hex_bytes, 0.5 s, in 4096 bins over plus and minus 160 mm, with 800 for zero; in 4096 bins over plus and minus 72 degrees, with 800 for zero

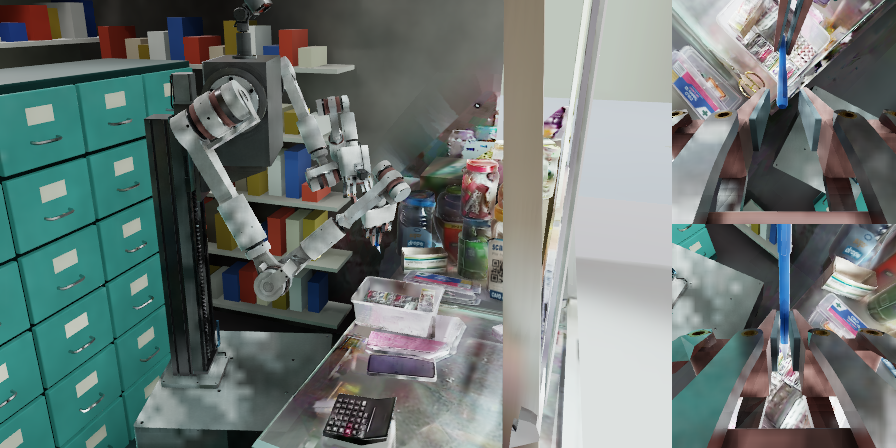R 109 589 1493, 1 79 62, 94 -21 26, 8. L 75 538 1569, 15 93 -34, -91 0 -41, 27. Base. Camera 811, 0 34 94, 100 0 0

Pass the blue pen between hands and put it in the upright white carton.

812804802800800800FD280F7FD843800800800AB2800800800
